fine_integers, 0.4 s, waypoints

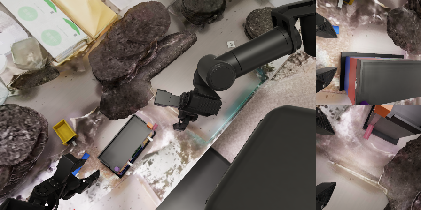R 297 -166 89, 23 5 -97, 53 -85 9, 89. L 387 201 78, 7 -52 -85, -99 -16 2, 60. Camera 178 68 946, 22 -23 -95, -72 -69 0
29746,-16641,8898,29743,8663,3730,8853,38652,20051,7830,20685,-17514,5677,5999

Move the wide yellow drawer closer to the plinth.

32260,-31403,6950,28731,12167,1350,8931,43339,20990,4239,23477,-19378,1479,6052
